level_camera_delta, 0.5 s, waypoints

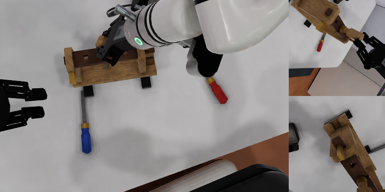R -70 671 221, -47 87 15, -37 -3 -93, 25. L -158 571 96, 89 44 15, 26 -74 62, 29. Camera 923, 0 98 18, 100 0 0

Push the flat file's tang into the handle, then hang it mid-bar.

R499500497501540500475 L500500500500500500501
